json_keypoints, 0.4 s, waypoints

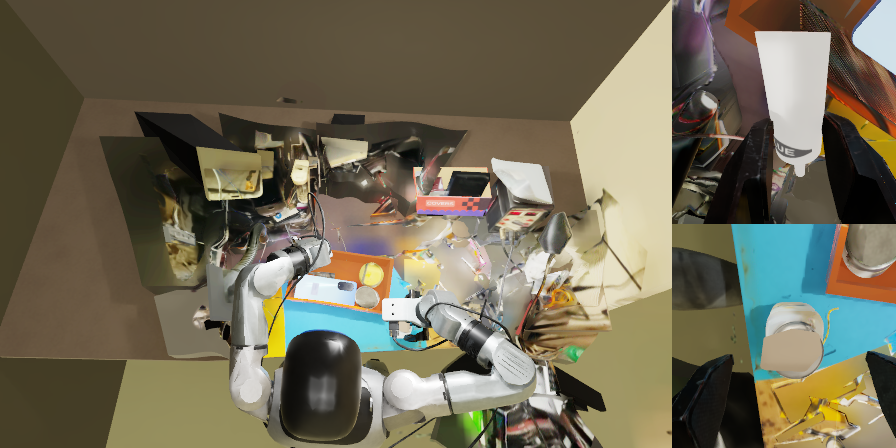R 184 -170 115, -1 26 -97, 100 2 -1, 75. L 324 125 82, 15 35 -92, -89 -35 -28, 23. Camera -12 -14 1113, 40 2 -92, 5 -100 0
{"right": {"points": [185.8, -200.8, 231.1, 136.9, -170.7, 115.5, 232.0, -168.9, 114.9]}, "left": {"points": [305.8, 83.0, 192.4, 304.5, 117.5, 75.5, 343.3, 132.9, 87.7]}}

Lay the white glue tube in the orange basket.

{"right": {"points": [185.7, -200.6, 231.2, 136.5, -170.6, 115.6, 232.4, -168.7, 115.0]}, "left": {"points": [306.5, 17.1, 194.4, 316.8, 47.7, 77.1, 355.2, 46.6, 86.9]}}
